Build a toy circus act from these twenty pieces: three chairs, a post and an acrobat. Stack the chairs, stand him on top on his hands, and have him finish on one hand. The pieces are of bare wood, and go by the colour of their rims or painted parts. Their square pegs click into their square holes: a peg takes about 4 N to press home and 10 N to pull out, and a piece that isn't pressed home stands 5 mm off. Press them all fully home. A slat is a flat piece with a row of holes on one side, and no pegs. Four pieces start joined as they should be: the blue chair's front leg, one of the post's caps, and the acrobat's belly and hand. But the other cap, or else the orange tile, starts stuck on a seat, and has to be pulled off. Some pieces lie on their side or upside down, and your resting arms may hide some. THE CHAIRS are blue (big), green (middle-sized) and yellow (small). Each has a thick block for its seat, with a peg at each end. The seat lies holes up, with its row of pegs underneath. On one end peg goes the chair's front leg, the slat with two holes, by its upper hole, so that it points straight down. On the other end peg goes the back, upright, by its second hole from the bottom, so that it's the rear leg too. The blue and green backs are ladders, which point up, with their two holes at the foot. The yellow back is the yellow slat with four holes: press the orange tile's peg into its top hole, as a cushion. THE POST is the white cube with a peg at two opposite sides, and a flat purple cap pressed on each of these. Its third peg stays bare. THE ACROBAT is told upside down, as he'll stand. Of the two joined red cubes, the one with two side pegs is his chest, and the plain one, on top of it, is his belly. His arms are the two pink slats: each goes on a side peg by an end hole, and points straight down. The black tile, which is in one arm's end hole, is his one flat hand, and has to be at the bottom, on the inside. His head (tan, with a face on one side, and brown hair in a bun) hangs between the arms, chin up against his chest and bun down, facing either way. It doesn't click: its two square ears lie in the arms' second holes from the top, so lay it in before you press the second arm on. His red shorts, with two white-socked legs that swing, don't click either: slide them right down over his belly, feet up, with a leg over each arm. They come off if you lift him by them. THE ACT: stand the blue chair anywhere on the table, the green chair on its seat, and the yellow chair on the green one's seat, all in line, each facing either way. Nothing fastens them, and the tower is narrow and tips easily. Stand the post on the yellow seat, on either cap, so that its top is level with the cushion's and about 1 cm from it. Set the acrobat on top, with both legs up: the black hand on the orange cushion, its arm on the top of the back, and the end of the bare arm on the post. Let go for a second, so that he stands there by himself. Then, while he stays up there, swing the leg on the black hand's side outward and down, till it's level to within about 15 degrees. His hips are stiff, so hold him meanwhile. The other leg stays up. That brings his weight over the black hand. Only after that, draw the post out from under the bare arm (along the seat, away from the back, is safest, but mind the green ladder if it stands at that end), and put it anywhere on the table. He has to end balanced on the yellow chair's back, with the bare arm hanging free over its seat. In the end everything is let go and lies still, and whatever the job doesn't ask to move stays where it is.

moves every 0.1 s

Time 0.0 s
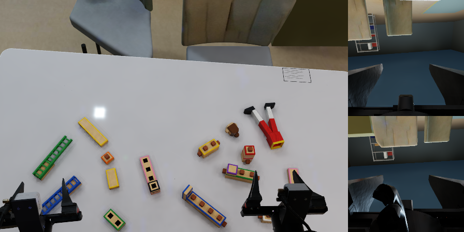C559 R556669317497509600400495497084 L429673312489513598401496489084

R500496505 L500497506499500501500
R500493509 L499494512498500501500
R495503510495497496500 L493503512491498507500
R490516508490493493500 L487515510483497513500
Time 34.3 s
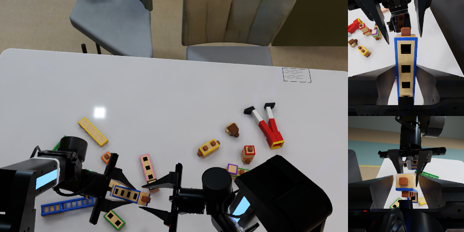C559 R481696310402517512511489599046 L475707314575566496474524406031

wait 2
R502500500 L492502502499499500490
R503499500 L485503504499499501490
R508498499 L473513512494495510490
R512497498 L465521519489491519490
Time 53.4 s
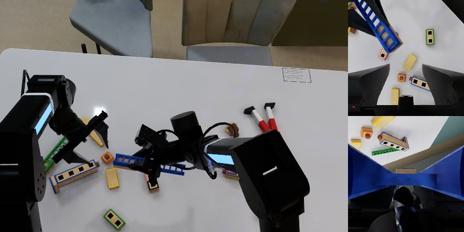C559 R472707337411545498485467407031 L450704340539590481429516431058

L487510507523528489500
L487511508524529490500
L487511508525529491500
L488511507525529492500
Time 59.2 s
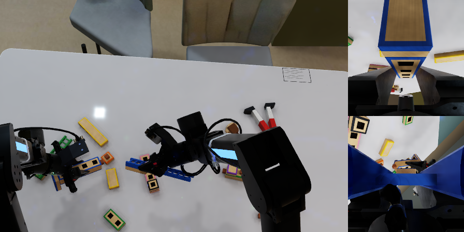C559 R479714337418557495458434438031 L435736344552582523454504589031

R516509501469517491490 L523487495496504501490
R517509500469518490490 L524487495496504501490
R517509500469518490490 L523488495496503502490
R517509500470518490490 L523488496496503502490
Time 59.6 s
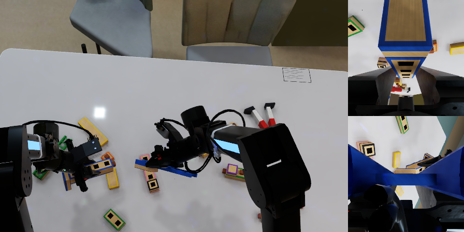C559 R484716338423564491441425471031 L444732342553583516458509591031

R517509500470519489490 L523488496496503502490
R517508499470519488490 L523488496496503502490
R517508499471519488490 L523487497497503502490
R517508499471519488490 L524487497497504502490
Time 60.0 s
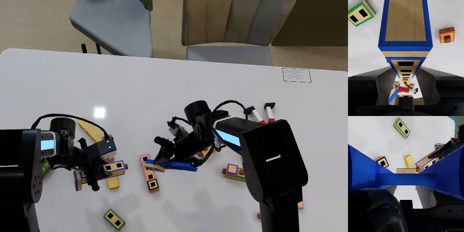C559 R490719340431571484427434518031 L455728339552585507464515592031

R518508499471520488490 L524487497497504502490
R518508499471520487490 L524487497497503503490
R518508498471520486490 L523487497497503503490
R518508497471520486490 L523487497497503503490
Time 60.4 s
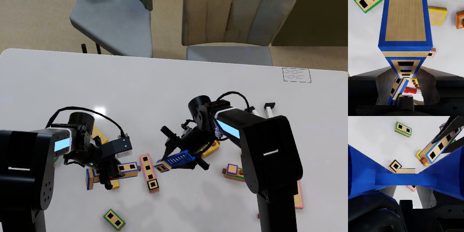C559 R496722342438575476428457554031 L465725337551586500469519593031

R517507497471520485490 L523487497497503503490
R517507497471520484490 L524487497497503503490
R516506495472519484490 L524486497497503503490
R516506494472519484490 L523486497498503503490
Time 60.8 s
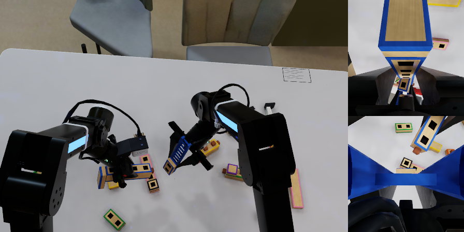C559 R500724343444576467437487577031 L473721336549587493473522594031

R511504494475517485490 L520488497498503503490
R506502493479514487490 L517490499499502503490
R498498492486508492490 L510492500
R492496492492503495490 L506494501500500502490
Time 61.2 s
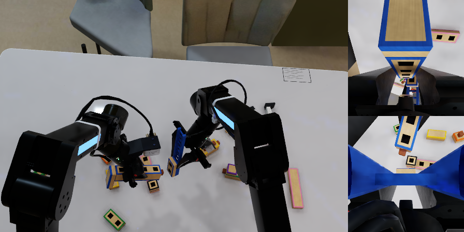C559 R502724343449576460452513587031 L480719334546588489476525594031

R494497493496501497490 L502495503
R499500494497501498490 L501495504
R503501496497501498490 L500496504
R503499497 L500497504
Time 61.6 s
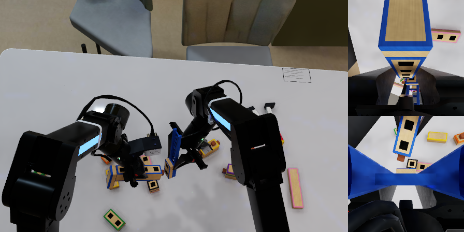C559 R499724342450576458452516586031 L481718334546588488476526594031

R503499497 L500497504
R503500496 L500496505
R503499497 L500497504
R502500498 L500498502
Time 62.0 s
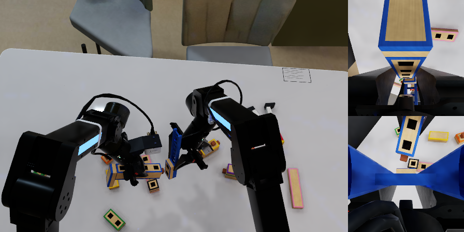C559 R500724341450576458453517586031 L481717335545588489475524594031

R502500499
hold
hold
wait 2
R495500498
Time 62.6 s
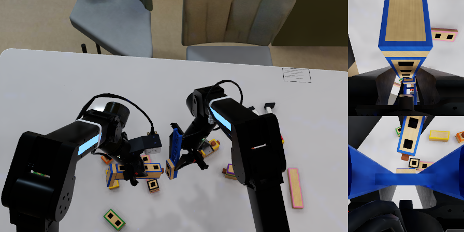C559 R500724341451576457453518586031 L481717335545589489475524594031

R490499496501499500490
R488498497
R488496500
R493499499
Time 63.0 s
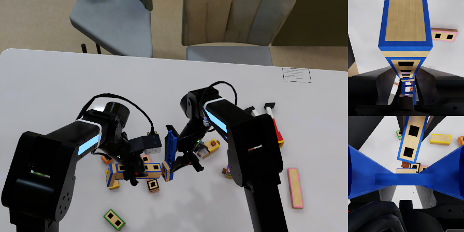C559 R497724339451576457452518586031 L481717335545589489475524594031

R495501496
R495502494
R495502494
R495502495498506504490
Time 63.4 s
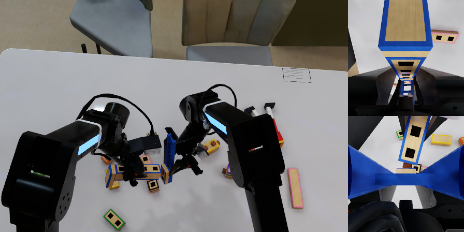C559 R496724337450576458453517587031 L480718334544589488475525593031

R496501496495511507490 L502499502
R496500497493514509490 L503499503
R496499498493515509490 L503499503
R495499498493514509490 L502499503
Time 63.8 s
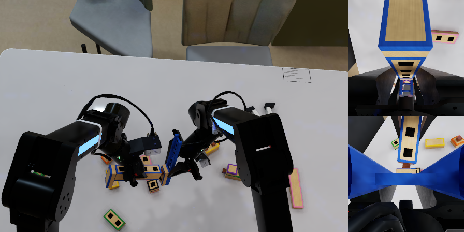C559 R496725337436567463468520592031 L480718334544589488475525594031

R495498499493513508490 L502499502
R493497500496508506490 L502499501
R492495501498503503490 L502499501
R486491499499500504490 L506498500500501497490
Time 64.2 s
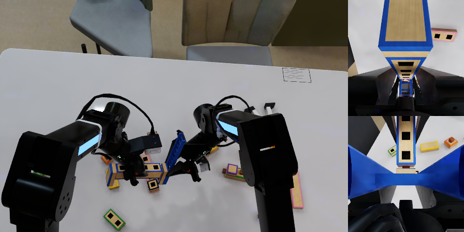C559 R495724337429562466476523594031 L481718335545589490475524594031

R481487497499499506490 L510497499500502495490
R481487496499499507490 L511497498500502495490
R483488496501500510490 L511497498500502495490
R485489496501502513490 L510497498500502495490
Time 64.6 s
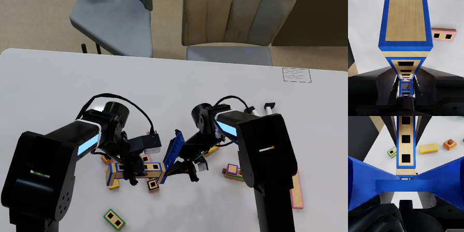C559 R494724337428562468476522595031 L480717335545589490476523594031

R486490496501503508490 L510497499500501496490
R485488498501504503490 L510497499499501496490
R485488499499498500490 L509497500499500496490
R484489499496491500490 L507497499499499496490
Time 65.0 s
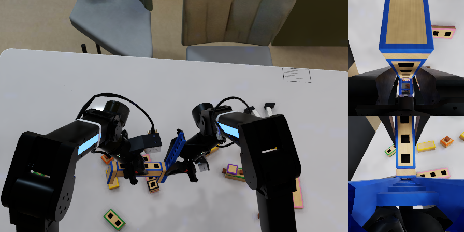C559 R494723338431566470479522595031 L481717336546588491476522595031

R484490495495490507490 L507499496498500497490
R485491491495491513490 L508499494498501497490
R484490492498498513490 L507499495499503497490
R484489493500504511490 L506499497500504497490
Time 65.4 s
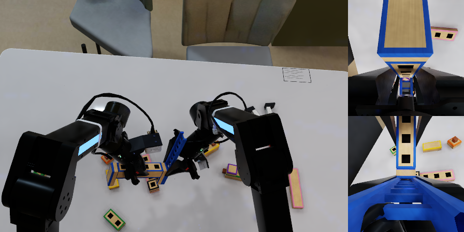C559 R494724337432564463473526593031 L481717335546588489475524594031

R488491497501504508490 L503499499501503498490
R490492501501502507490 L500498501
R492494501501500507490 L499499500500499500490
R494495500500500506490 L497500499
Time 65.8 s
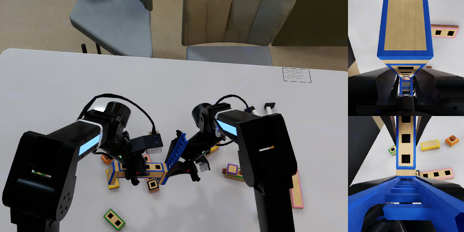C559 R495724337431564466476525594031 L482717335547588490477523594031

R496497500500500505490 L495500499
R497498499500500504490 L493500498498499502490
R499500500500500504490 L491501497498499504490
L490502497498499504490
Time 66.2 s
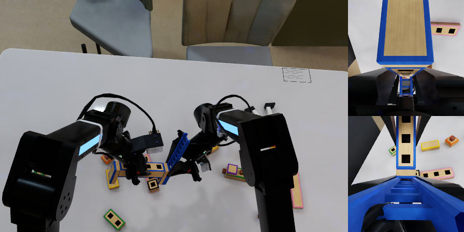C559 R496724337430563466476525594031 L483717336549587490477524594031

R498500500 L489502498498499505490
R497501500 L490503497498499505490
R497501500 L489503497498499505490
R497501500 L489503497498499505490
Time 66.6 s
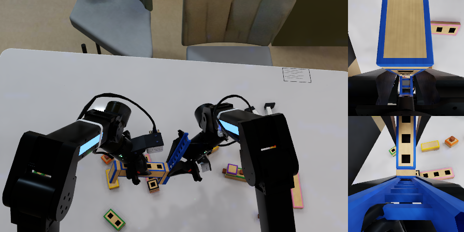C559 R496724337430562466476525594031 L483717336549587490477524594031

R497501500 L489503497498499505490
R497501500 L490503498499499505490
R498501501 L491503498499499505490
L492503499499499504490
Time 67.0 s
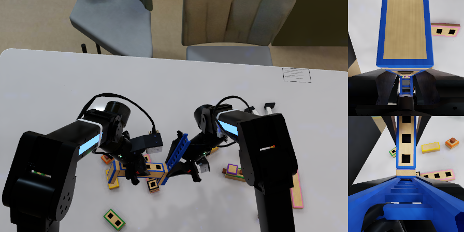C559 R495724336429561465475525594031 L482717335548587489477524594031

L493503499499499504490
L494503499500499503490
L494503499500499503490
L495503499499499503490
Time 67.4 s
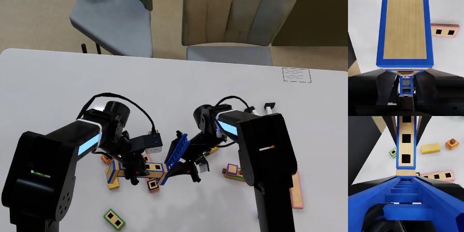C559 R495724336428560465475524594031 L482717335547587489477524594031

R502500501 L495503499499499503490
R502500501 L496503499
L496503499
L496502499
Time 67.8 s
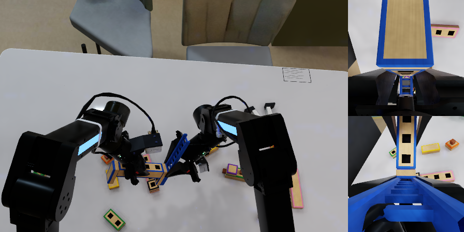C559 R495724336428561465475524594031 L482717335547588489477524594031

L497502499
L497502500
L497502500
L497502500
L498502500
L498502500
L498502500
L498502500
L498501500
L498501500
L498501500
L498501500
R501500500500500499516 L498501500
R501500500500500499516 L498501500
R501500500500500499513
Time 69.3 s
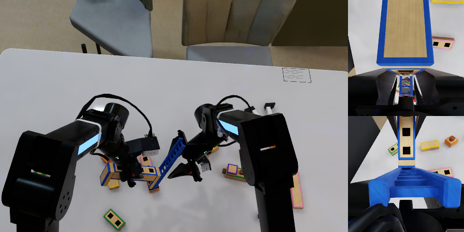C559 R496724337430563466476524594045 L477719334539591487474524593031

R496498498 L514493503502500492490
R494498497 L516491505502501491490
R495498498 L513492503501501492490
R497499499 L509494502501500495490
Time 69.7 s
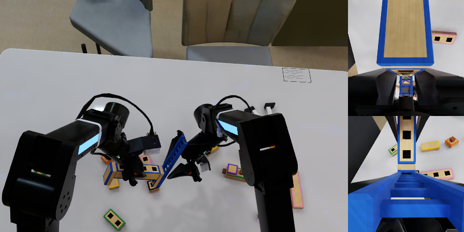C559 R496724337430562466475524594045 L480718335544589488475525594031

L505497501
L503498501
hold
hold
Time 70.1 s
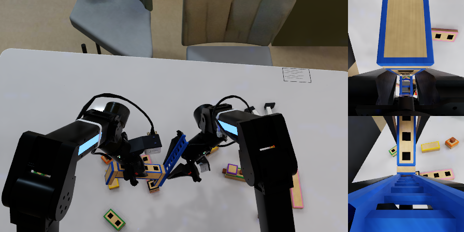C559 R495724337429562465475524594045 L481717335545589489475524594031

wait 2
R503498501
R506495502
R514490504
R522485505
R527488498
